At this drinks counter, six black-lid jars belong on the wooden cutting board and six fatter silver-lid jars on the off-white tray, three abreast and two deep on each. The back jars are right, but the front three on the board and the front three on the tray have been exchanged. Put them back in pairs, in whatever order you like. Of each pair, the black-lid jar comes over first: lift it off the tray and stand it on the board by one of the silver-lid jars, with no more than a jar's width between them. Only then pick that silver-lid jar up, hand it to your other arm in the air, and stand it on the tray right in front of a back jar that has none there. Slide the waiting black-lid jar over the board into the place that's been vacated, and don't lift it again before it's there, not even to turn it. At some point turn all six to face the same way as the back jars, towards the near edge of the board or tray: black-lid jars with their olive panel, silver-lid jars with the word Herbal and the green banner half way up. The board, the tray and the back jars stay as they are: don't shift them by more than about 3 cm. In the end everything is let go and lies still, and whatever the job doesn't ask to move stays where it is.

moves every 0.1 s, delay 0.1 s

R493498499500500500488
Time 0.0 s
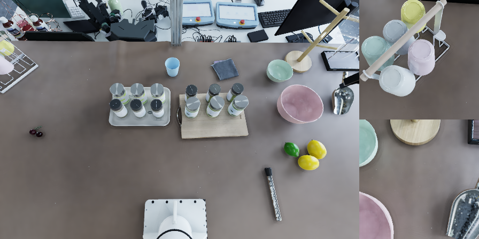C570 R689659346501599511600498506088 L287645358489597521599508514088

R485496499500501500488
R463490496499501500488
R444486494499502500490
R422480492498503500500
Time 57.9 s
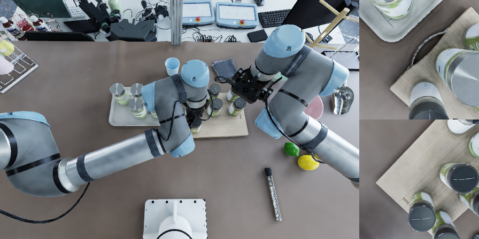C570 R571654335509599510426500568088 L520672310509599491568501573070

R492501500 L416450500511530509518
R483501500 L400462501515538510518
R458504501 L391472501518542510507
R436506501 L385478501520545510500
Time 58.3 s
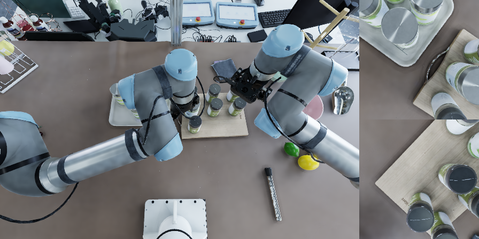C570 R569654335509599510426500568088 L502659310502600498583500557088

R413509502 L383481501521546508500
R396510502 L383482501522547507500
R390510502 L388483500522546504500
R389510502 L395484499521544502500
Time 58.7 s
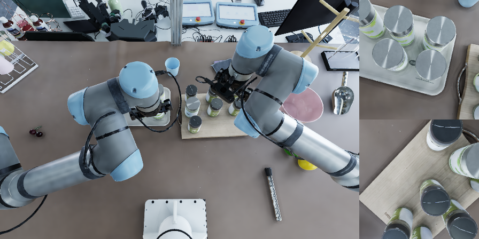C570 R547656336509599510426500568088 L471655311497598518599500517088

R407509501 L415486499518536501500
R425507500 L434487499514529500500
R450505499 L457490500510519500500
R470503499 L475493501506511500500
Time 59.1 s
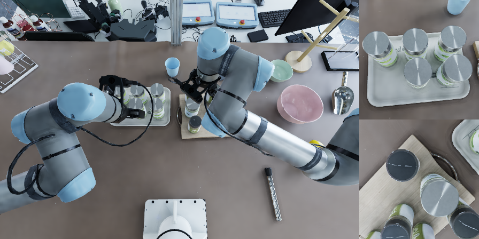C570 R526658337509599510426500568088 L451652310504595531599500487088

R484501499 L487495501503506500500
R492501499 L494496501502503500500
R496500499 L498497501
R497501499 L499498501
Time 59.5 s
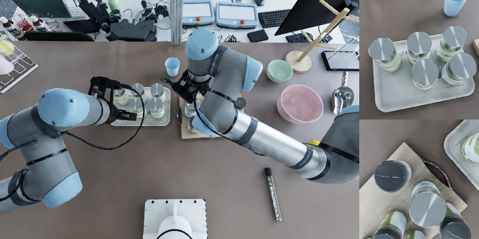C570 R523658337509599510426500568088 L448652310505594533598501482088

R498500499 L500498501
hold
hold
hold
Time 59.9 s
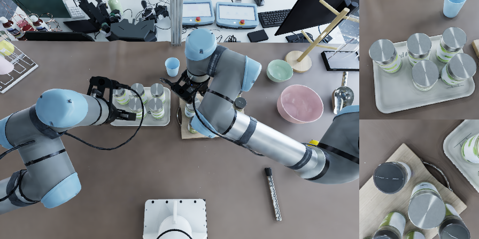C570 R522658336509599510426500568088 L447651310506594534598501482088

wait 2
R499505498
R497511496
R493527491
R490543488
R491552489
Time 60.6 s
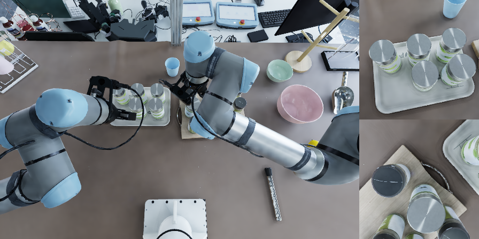C570 R521660335509599510426500568088 L448651311506594534598500482088

R494556491
R497548494
R499539496
R501526498
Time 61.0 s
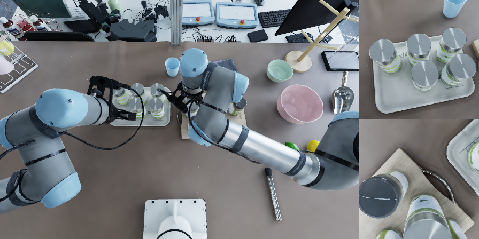C570 R518672333509599510426500568088 L448651311506594534598500482088

R501517499
R502510500500500500460
R502506500500500500460
R502504500500500500460
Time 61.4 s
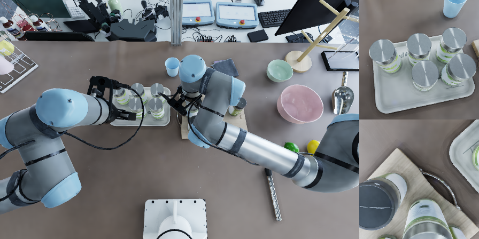C570 R518677333509599510426500568088 L447651311506594534598500482088

R502503500
R502500499500500499460
R502494499500500499460
R501485498500502499460
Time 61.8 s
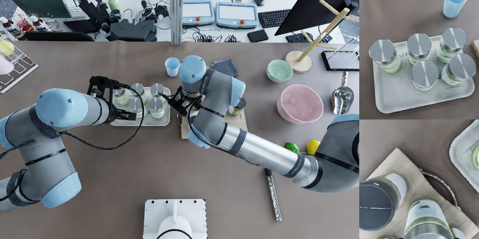C570 R518677333509599510426500568065 L447651311506594534598500482088

R499476497500505500460
R495462496500517500490
R492450497500528501490
R486440497500546500490 L505500501504500499500
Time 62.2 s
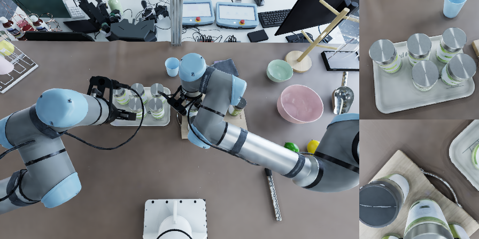C570 R518672332511599509432501573065 L447651311506594534598500482088

R482434498500560500490 L509500502508500498500
R474433500501571500490 L522501505519500496500
R468434502501578500490 L534501507528500494500
R459441506501582500490 L551501511535500493500
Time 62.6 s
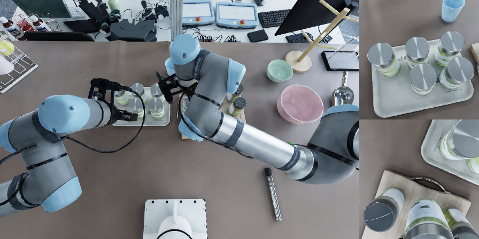C570 R514659331514599504468501595065 L450651311507591540598501482088

R452447509500584500490 L564501513540500492500
R446457512500585500490 L573501514542499492500
R443466514500585500490 L580501514544499491500
R446475515500581500490 L575500511538499492500
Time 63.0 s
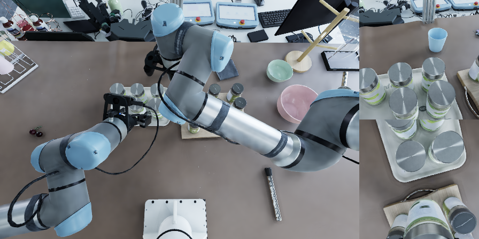C570 R504647333513599495536500593065 L464652315512574566598501481088

R451482514500576500490 L569500509533499493500
R461488512500562500490 L553500506523500495500
R471491510500548500490 L540500504514500497500
R481494507500531500490 L526500503508500499500
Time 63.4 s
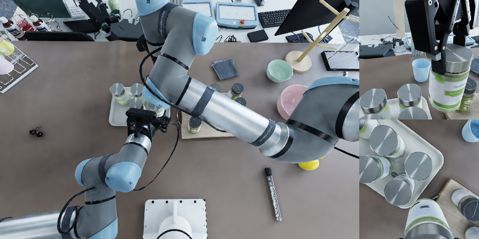C570 R492643336508599488584500554065 L480653317516552584598500482088

R488495505500519500490 L516500502504500499500
R493495503500510500490 L509500501
R496496502500505500490 L505500500
R497496502 L502500500
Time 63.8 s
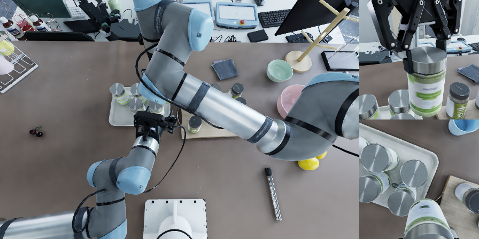C570 R489643337506599486593500536065 L485653318516547587598500482088

R498496502
R499496501
R499497501
R500498500
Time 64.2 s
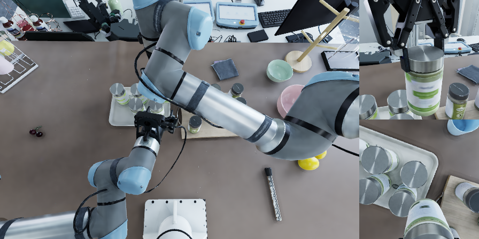C570 R488642337505599486594500534065 L485653318516547587598500482088

hold
hold
hold
hold
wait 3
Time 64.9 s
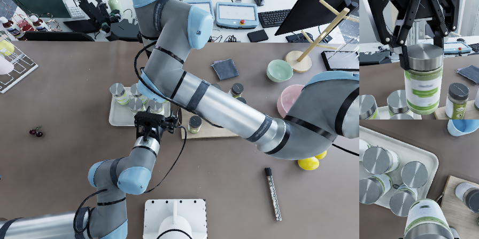C570 R488641337505599487594500534065 L485653318516547587598499482088

L501499507
L503499514
L506498532
L509497549
L511497558
L511497563
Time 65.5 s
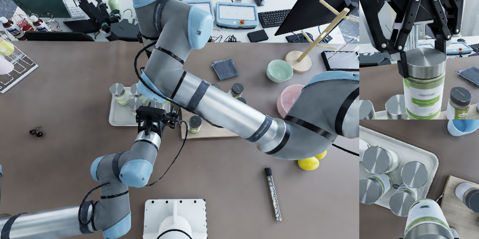C570 R488641337505599487594500534065 L487652324516547587598500482088

L509498553
L507498542
L505499528
L503499517
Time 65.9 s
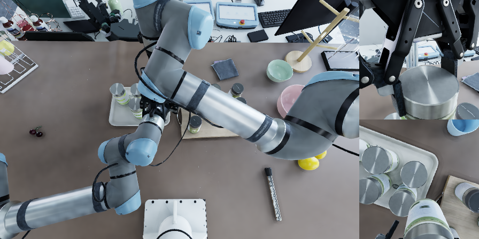C570 R489641337505599487594500534065 L489652337516547587598500482088

L502499510500500500460
L501499506500500500460
L500499504500500500460
L500499502
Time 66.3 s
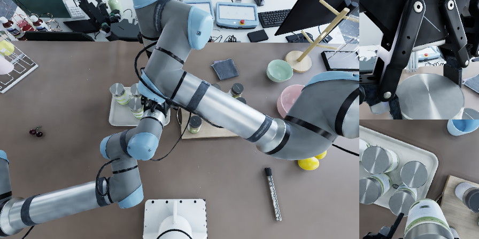C570 R489642337505599486594500534065 L490652340516547587598500482082

L500500502500500500460
L500500501500500500460
L500500501500500500460
L500500500500500500460
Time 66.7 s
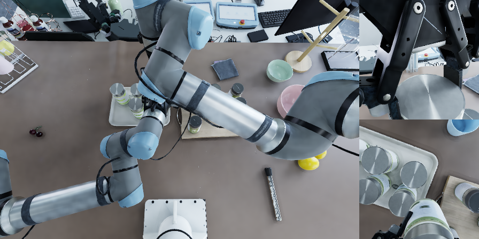C570 R489642337505599487594499534065 L490652340516547587598499482067

hold
R499499500500500501520
R499499500500500501520
R499491501500500501520
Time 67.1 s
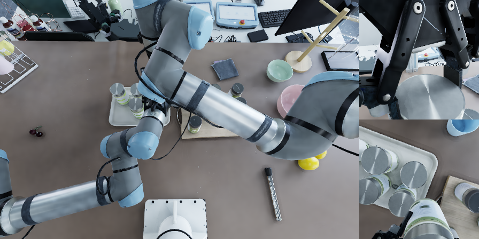C570 R489642337506599487594499534065 L490652340516547587598499482066

R499483502500500501520
R506467506500500500515
R513453511
R527460507502501501500 L492500497
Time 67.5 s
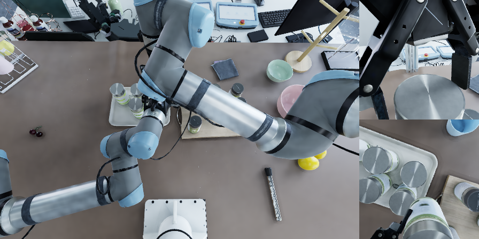C570 R489638338505599486594500534085 L490652340516547587598500482066

R541472503504502502500 L484501495
R551498482509504503500 L462503487
R560522462513507504500 L442504480
R560540443517510505460 L421506473
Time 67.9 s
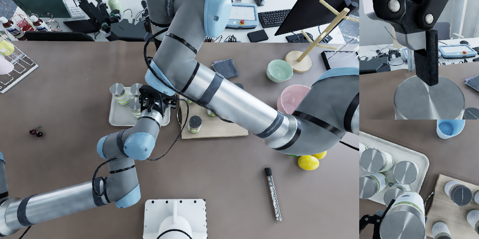C570 R497632338504599490594500533085 L486652339516547587598500482066

R557551428520511506460 L405507467500499500490
R554557420522512506460 L395507464500498500490
R552561417523512506490 L390507462500497500490
R544564422523512506461 L390512464500495500490
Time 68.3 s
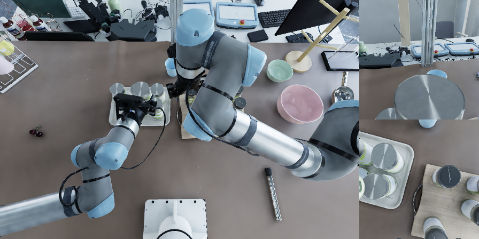C570 R512646320499600508597499524054 L461654331515547587599500483066

R537567429523512506476 L391517466500495500490
R526557445519511505486 L410536478500494500490
R517548459516509504486 L427554489500494500490
R509531475510506503500 L453573506500494500490
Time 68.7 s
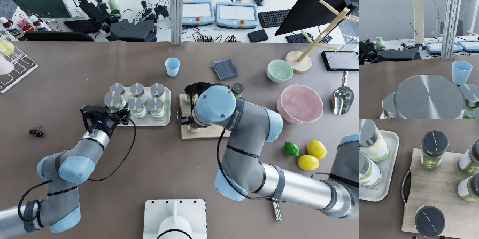C570 R520660305497597524599499515031 L439659325512547587599500487066

R505518485506503502500 L472590520500494500490
R502509493503502501500 L485585529500495500490
R501504497 L494575536500497500490
L497555532
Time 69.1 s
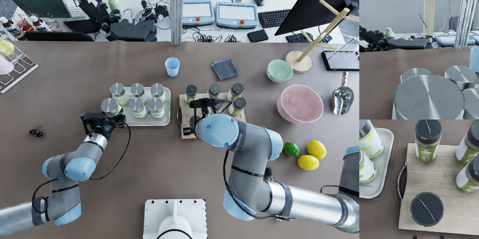C570 R522666300497595530599500511030 L431678328508547588600500491066

L499540525
L500525517
L500514510
L500508505
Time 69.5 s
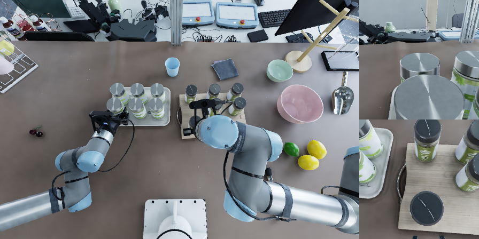C570 R522667300497595530599500511030 L430689335507547588600500492066

L500504503
L500502501
hold
hold
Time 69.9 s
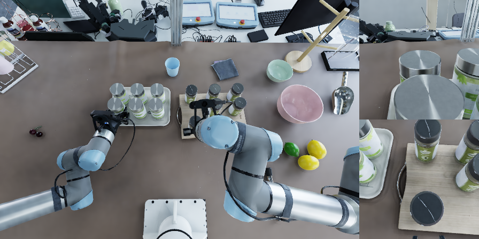C570 R522667300497595530599500511030 L430690336507547588600500492066

hold
hold
R500507499 L500500500500500500514
R500514499 L500499500500500500508
R500533499 L499494493500500500508
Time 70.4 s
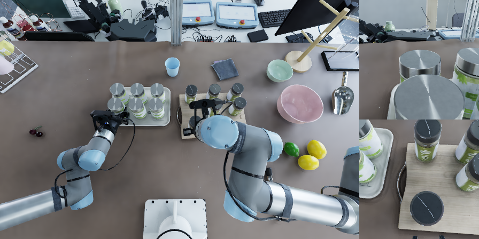C570 R522667300497595530599500511030 L430690336507547588600500492066

R500550498 L499489487500500500508
R500564498 L498473470500500500507
R501572499 L497459454
R500566505 L496444445500500500513
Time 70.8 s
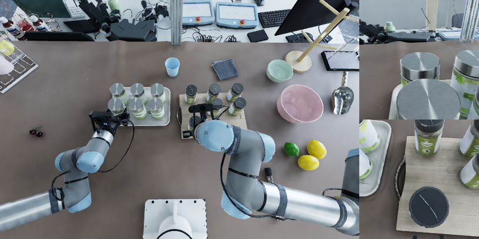C570 R521679300496595530599500511030 L430686331507547588600500492074

R500558510 L496432441500500500513
R499542519 L496438450500500500514
R498528527 L497447459500500500514
R496516533 L498464473500500500505
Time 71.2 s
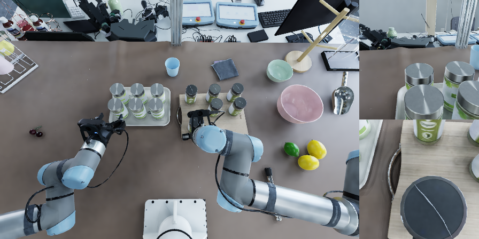C570 R522691302497595530599500511030 L429673320507547588600500493085

R495508537 L499478483
R495504539 L500488491
R495501540 L500494495
R495500540 L500498498
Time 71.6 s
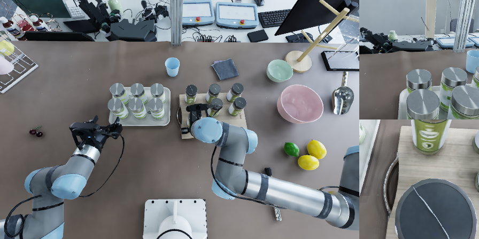C570 R521694312497595530599500511030 L429666314507547588600500493088

R495500541
R495500536
R496500532 L500502501
R497500523 L500502501
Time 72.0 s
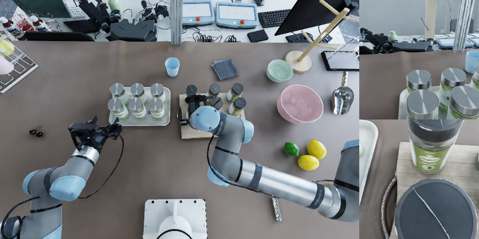C570 R520694321497595530599500511030 L429665314507547588600500492088

R498500515 L500502501
R499495505
R500490497
R500471490
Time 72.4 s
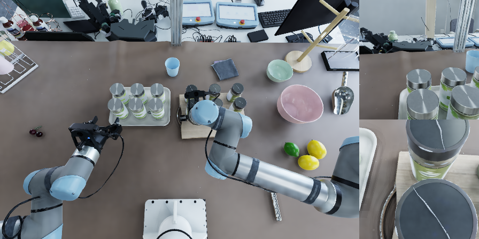C570 R519693324497595530599500511030 L429666314507547588600500492088

R501454485
R503433486
R503417488
R503411493500500500540
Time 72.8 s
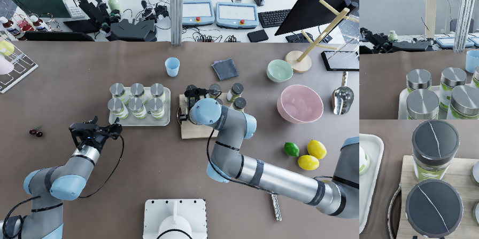C570 R519681321497595530599500511030 L429666314507547588600500492088

R502411496500500500540
R500425498501500500540
R500441499501500500540
R500461499501500500540
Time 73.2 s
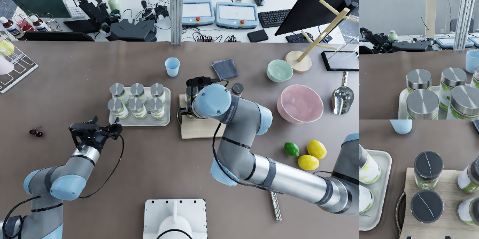C570 R520663320497595530599500511053 L429666314507547588600500492088

R500476500500500500527
R500487500500500500518
R500493500500500500518
R499497500500500500505
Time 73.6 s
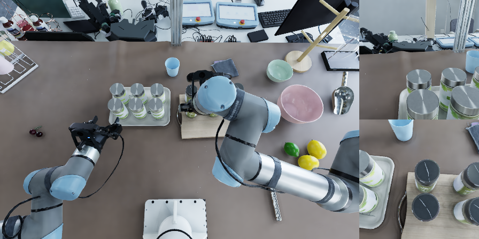C570 R520656319497595531599500511088 L429666314507547588600500492088

R499498500
hold
hold
hold
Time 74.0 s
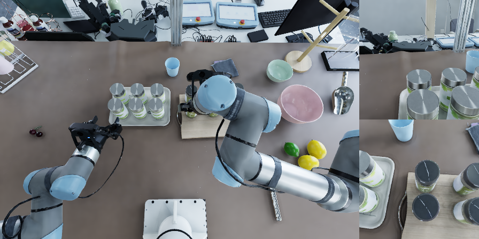C570 R520655319497595531599500511088 L429666314507547588600500493088

hold
hold
hold
hold
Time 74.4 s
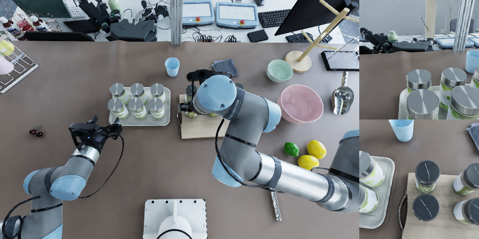C570 R520655319497595531599500511088 L429666314507547588600500492088

hold
hold
hold
hold
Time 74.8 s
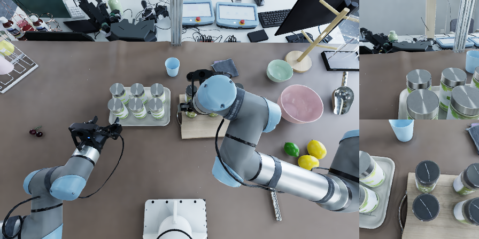C570 R520655319497595531599500511088 L429666314507547588600500492088

hold
hold
hold
hold
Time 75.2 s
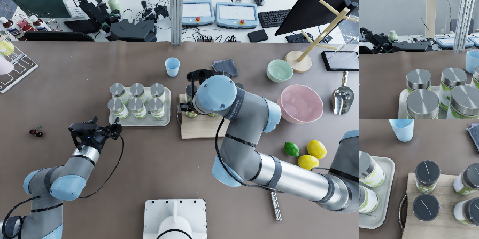C570 R519655319497595531599500511088 L429666314507547588600500492088

done
